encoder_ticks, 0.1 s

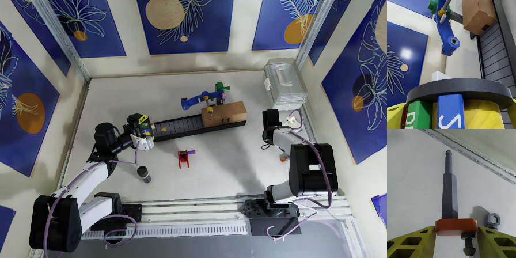R joints -1 80 36 -21 39 46, 274 -416 72, 30 -64 -71, -84 -52 12, 35. L joints -6 58 20 19 37 78, 296 168 182, 67 -69 -27, -47 -12 -87, 83. Camera -196 -23 941, 53 1 -85, -3 -100 -3
2041,2958,2454,1807,2490,2572,35,1975,2712,2280,2261,2474,2933,83

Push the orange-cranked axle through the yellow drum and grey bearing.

2055,2855,2447,1714,2406,2460,24,1976,2721,2281,2300,2500,2958,72
